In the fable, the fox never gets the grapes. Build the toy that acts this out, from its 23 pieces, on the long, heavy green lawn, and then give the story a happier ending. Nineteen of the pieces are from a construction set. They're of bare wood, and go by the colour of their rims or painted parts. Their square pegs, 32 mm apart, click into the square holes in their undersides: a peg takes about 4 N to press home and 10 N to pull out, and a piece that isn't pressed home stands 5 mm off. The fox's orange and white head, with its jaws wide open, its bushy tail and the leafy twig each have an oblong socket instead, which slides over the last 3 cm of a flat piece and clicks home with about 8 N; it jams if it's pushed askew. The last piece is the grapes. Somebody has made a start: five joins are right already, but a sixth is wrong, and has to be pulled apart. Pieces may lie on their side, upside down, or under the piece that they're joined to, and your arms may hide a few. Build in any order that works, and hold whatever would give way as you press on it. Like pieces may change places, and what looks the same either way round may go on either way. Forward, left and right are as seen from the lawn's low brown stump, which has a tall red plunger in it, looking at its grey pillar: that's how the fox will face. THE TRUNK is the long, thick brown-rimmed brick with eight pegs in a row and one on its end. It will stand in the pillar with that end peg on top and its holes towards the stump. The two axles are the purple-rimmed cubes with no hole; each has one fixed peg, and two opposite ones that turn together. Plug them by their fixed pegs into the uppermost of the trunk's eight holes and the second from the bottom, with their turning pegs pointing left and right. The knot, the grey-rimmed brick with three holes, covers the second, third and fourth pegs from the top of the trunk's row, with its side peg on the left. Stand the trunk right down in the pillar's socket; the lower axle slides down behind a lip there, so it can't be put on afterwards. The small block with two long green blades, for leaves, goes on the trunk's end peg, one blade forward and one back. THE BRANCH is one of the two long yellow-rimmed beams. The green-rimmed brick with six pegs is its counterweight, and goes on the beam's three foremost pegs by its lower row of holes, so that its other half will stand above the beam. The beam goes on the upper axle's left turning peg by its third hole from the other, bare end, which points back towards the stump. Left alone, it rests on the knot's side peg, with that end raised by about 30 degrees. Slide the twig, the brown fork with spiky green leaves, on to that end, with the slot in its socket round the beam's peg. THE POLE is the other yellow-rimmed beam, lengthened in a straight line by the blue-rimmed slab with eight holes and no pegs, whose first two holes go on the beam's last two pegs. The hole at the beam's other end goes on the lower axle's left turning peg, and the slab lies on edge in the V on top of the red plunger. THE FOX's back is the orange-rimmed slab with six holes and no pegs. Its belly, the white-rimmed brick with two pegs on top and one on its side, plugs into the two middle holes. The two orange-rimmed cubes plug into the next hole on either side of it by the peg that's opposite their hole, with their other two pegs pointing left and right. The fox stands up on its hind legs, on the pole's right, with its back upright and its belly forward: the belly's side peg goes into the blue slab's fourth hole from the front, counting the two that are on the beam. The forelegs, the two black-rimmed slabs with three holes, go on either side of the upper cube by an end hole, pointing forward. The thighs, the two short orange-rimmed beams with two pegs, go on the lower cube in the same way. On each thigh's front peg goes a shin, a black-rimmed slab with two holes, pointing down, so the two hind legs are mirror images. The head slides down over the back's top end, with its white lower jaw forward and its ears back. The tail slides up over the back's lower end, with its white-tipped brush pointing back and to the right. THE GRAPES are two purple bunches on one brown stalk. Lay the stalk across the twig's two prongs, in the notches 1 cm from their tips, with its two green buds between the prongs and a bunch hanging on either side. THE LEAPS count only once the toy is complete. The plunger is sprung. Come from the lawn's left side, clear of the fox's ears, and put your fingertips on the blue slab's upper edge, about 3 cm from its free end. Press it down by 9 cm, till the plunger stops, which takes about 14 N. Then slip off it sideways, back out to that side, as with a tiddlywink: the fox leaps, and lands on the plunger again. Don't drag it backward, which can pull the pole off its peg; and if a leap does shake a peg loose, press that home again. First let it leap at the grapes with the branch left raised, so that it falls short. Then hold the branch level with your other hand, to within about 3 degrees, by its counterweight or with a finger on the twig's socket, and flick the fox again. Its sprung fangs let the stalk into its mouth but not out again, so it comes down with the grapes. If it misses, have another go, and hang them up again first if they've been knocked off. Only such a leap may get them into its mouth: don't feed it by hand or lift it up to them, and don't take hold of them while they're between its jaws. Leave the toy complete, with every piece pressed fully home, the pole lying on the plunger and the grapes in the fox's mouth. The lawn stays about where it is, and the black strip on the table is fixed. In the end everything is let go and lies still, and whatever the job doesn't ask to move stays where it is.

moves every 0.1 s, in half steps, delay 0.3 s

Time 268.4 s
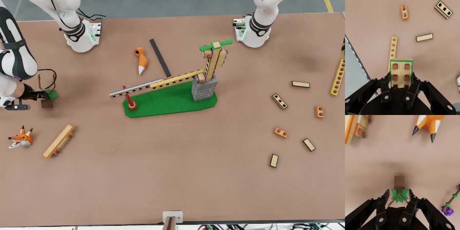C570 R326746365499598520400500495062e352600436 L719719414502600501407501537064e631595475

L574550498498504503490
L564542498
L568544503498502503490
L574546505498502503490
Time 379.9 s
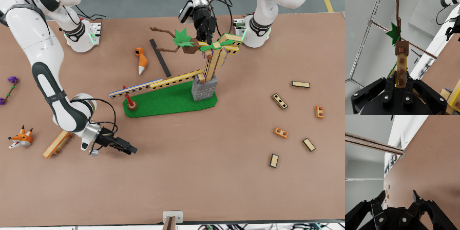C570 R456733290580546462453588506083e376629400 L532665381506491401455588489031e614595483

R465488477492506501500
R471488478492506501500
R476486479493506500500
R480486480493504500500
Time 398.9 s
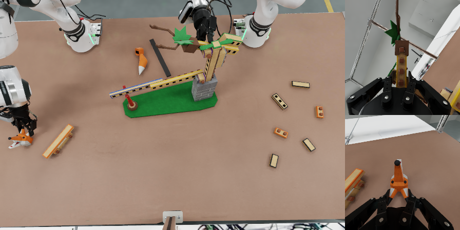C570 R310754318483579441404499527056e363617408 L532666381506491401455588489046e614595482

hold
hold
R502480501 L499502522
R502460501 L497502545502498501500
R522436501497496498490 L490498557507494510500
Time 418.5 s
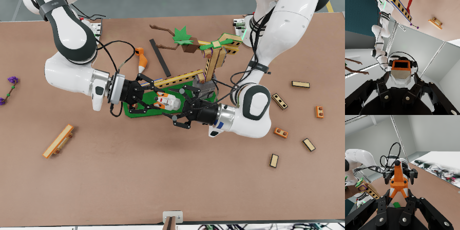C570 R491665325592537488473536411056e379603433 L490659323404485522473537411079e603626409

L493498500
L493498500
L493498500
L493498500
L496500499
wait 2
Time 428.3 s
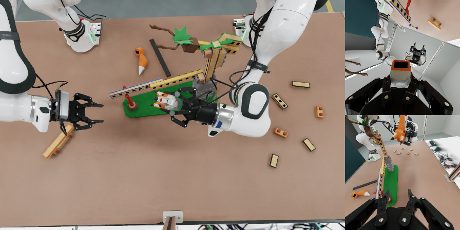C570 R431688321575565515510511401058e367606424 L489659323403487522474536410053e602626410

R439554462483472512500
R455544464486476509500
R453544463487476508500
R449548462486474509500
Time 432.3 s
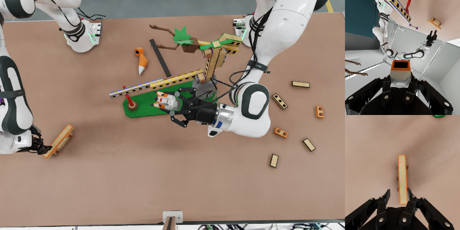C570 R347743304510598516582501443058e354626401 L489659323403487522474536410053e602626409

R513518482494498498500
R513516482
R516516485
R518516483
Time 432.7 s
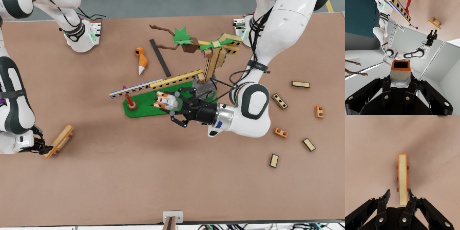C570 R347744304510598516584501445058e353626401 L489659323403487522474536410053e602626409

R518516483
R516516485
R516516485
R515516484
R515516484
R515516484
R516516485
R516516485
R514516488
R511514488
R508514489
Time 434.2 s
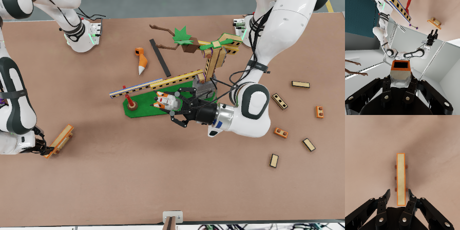C570 R348745302510598515584500446058e353627400 L489659323403487522474536410053e602626409

R506506492
R506506492
R505506494
R501506496
R500504497
hold
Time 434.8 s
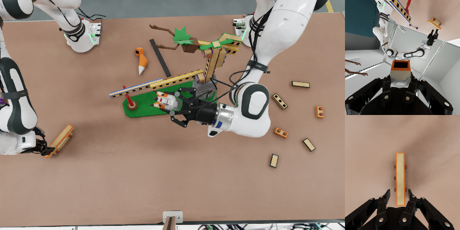C570 R348746302510598514584499446058e353627400 L489659323403487522474536410053e602626409

hold
hold
hold
hold
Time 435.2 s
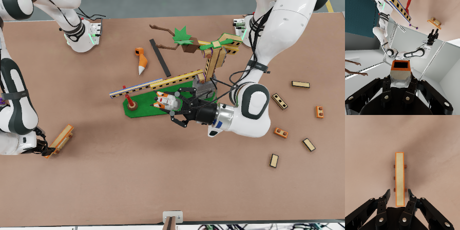C570 R349746302510599514584499446058e353627400 L489659323403487522474536410053e602626409

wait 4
R501508498
R503518500
R503518500
R502524501
R503524502e482512494
R502522504e478510496
R502522504
R501520506
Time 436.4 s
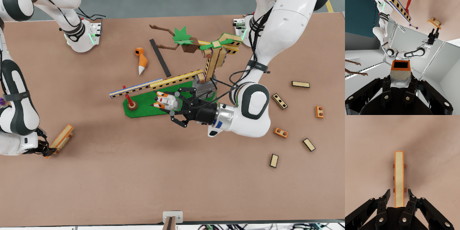C570 R349749302510599514584499446058e352628399 L489659323403487522474536410053e602626409

R501522506
R504518508
R505514506e488504499
R504508508e488502499
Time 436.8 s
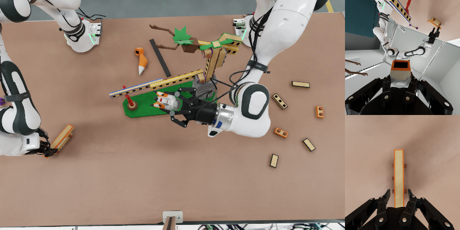C570 R349751302510599514584499446058e350630399 L489659323403487522474536410053e602626409

R502504507
R500504507
R500504507
R501504508
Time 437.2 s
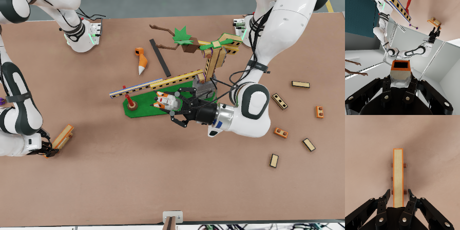C570 R349753302510599514584499446058e349630398 L489659323403487522474536410053e602626409

R502504507
R502504507
R501504508
R501504508
R501504508
R501504508
R501504508
R503506510
R502506511
R501504508
R500500507
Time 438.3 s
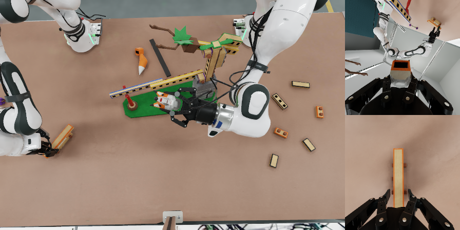C570 R349753302510599514584499446058e348630398 L489659323403487522474536410053e602626409

R501498506
R499496504
R499496504
R499496504
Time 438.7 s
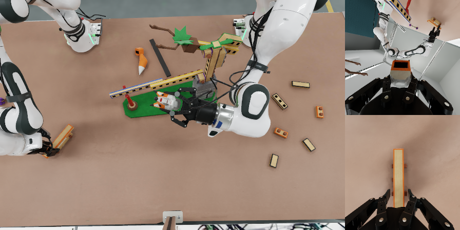C570 R349754302510598514584499446058e348630398 L489659323403487522474536410053e602626409

R499496504
R499496504
R499496504
R499496504
R499496504
R499496504
R500496503
R500496503
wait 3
R501500498502500501460
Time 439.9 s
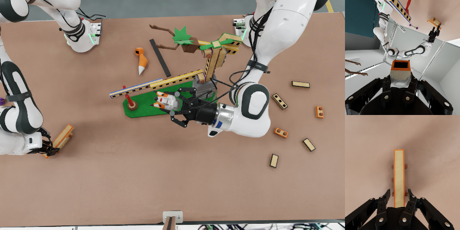C570 R349754303510599514584499446058e348630399 L489659323403487522474536410053e602626409

R501500498502500501460
R501500498500500500460
R501500498501500498461
R501500498501500498469
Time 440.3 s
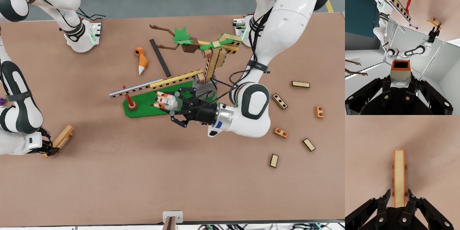C570 R349754303510599514584499446048e348630399 L489659323403487522474536410053e602626409

R501500498501500498469
R501500498501500498469
hold
hold
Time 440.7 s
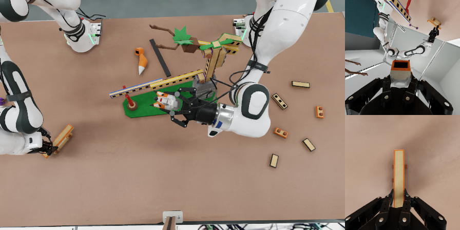C570 R349754303510599514584499445032e348630399 L489659323403487522474536410053e602626409

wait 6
R502500497
R502500497
R502502497
R502502497
R502502497
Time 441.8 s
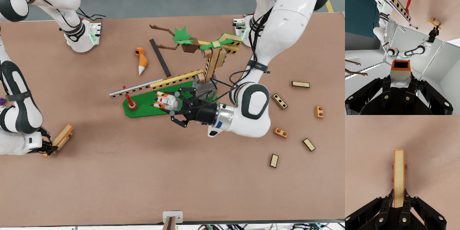C570 R349753303510598515584500445032e348630399 L489659323403487522474536410053e602626409

R502502497
R502502497
R502504497
R501504498
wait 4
R501480498
R504460498
R526444505504508495490
R548434513507516490490
R570446523510526487490
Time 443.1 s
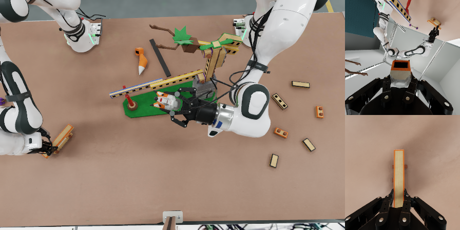C570 R349753303510598515584499445032e348630399 L489659323403487522474536410053e602626409

R584464528512534484490e498480516
R574482528512530487490e496486512
R574492531514532485490
R578498533516534485490
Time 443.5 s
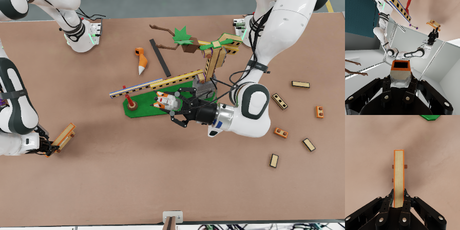C570 R357746303518597517579496439032e349628400 L489659323403487522474536410053e602626409

R570500530515532486490
R577500530517532488490
R582498531520534487490
R573498529518530489490
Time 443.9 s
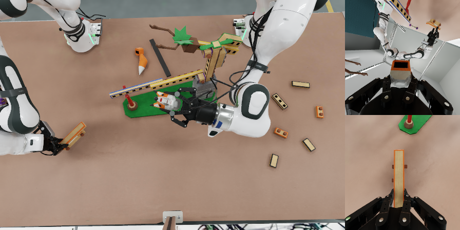C570 R369744306529594520568494427032e348628400 L489659323403487522474536410053e602626409

R577494530520530487490
R580492530522532487490
R574494528521528488490
R577492527524530488490 L494488501496500502490
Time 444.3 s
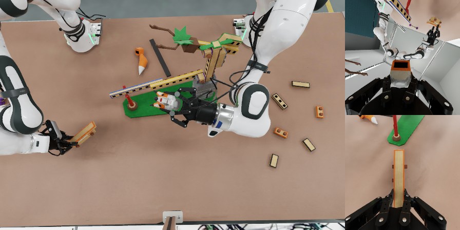C570 R382743308540589522556495418032e349628400 L489659323403487522474536410053e602626409

R581490528525530486490 L489474502492502501490
R572492527523528490490 L486468502489502502490
R574488528526528489490 L478450503480502503490
R580486530528530489490 L470438507473504502490
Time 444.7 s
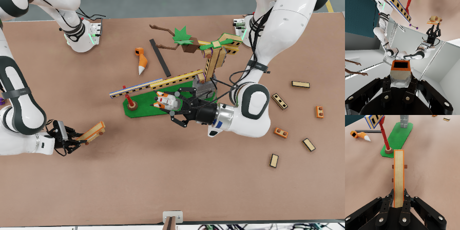C570 R394740311551582525544500410032e350628399 L489659323404486523474536410053e602626409

R570486527526526489490 L470442507473504502490
R572486527527526490490 L464436511466506502490
R574484528528526489490 L462432511459506502490
R568484526527524490490 L463438510460506500490
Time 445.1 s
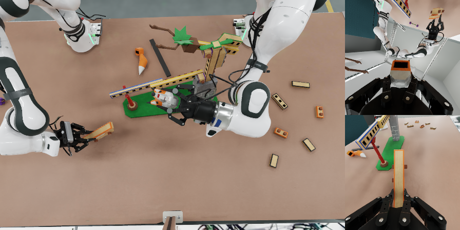C570 R406737313561575527532508406032e350629399 L486651323404485525472530409053e601626410

R572482527530524490490 L460438510457506501490
R578478529533526489490 L457440508453506503490
R568482526530522490490 L460454503459504502490
R570478527533522489490 L463468503456504502490
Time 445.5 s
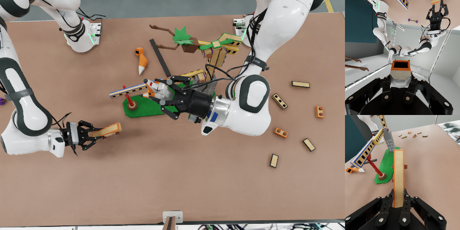C570 R417733315570566528522517404032e351630398 L482640325405487529469516406053e599626410

R572474527536522489490 L465482504452504504490
R562480524532520491490 L470494503458504503490
R565476523534520491490 L472506507455504504490
R569472524537520490490 L476516512452506504490
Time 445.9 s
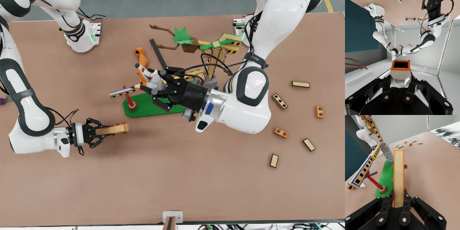C570 R428728317578556528513529405032e352630398 L477631328407490534466499406053e597627410

R559478521533518492490 L482516511458506503490
R563476522534518491490 L482518517455506504490
R568470523538518489490 L483520520452506504490
R556478522533514492490 L485518516458506503490
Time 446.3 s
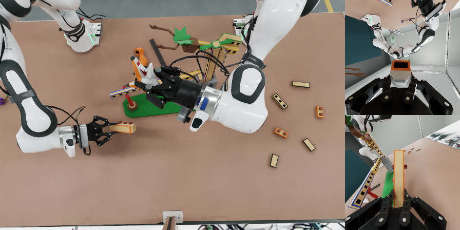C570 R438722318585545528507543410032e352631398 L474630330408494538464480409053e595630409

R559474521537514490490 L483518520455508504490
R563468519541516488490 L483520522452508504490
R551476518534514491490 L485518516458506503490
R556472519537512490490 L484518518455506504490
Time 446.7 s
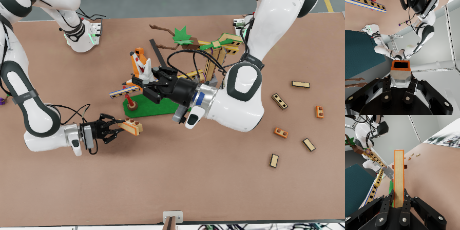C570 R447716319590534528504556417032e353631397 L472632333409499541462464415053e594631409

R560466520544514488490 L483520522449508505490
R547476517536510492490 L487516518460506503490
R550472517540510490490 L486516519458506503490
R554464515544510488490 L485520524450506503490
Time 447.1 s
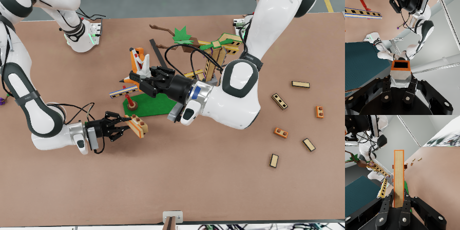C570 R456709320594522526504569427032e353632396 L470634336410504544461448424053e593631410

R559454514549510484490 L488536529444506505490
R562450514553510482490 L489548534441506506490
R558452513553508482490 L497568535444504505490
R553454512553506482490 L503586537448504503490
